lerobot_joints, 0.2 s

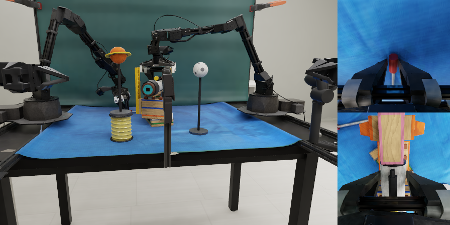R joints 0 28 -21 -14 88 113, 52 -2 163, 23 -9 -97, -38 -93 0, 43. L joints 40 18 28 -18 36 -114, 223 150 13, -4 -23 -97, 98 -20 1, 15. Camera -979 107 274, 96 -14 -22, -15 -99 0
{"right_j1.pos": -0.5, "right_j2.pos": 27.9, "right_j3.pos": -20.7, "right_j4.pos": -13.6, "right_j5.pos": 88.5, "right_j6.pos": 112.6, "right_grip.pos": 76, "left_j1.pos": 40.4, "left_j2.pos": 18.3, "left_j3.pos": 28.4, "left_j4.pos": -18.1, "left_j5.pos": 35.8, "left_j6.pos": -114.1, "left_grip.pos": 26}

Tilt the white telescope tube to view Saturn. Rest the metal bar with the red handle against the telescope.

{"right_j1.pos": -0.9, "right_j2.pos": 29.0, "right_j3.pos": -22.5, "right_j4.pos": -12.4, "right_j5.pos": 91.2, "right_j6.pos": 121.6, "right_grip.pos": 57, "left_j1.pos": 40.7, "left_j2.pos": 18.4, "left_j3.pos": 28.6, "left_j4.pos": -18.2, "left_j5.pos": 35.7, "left_j6.pos": -113.9, "left_grip.pos": 7}
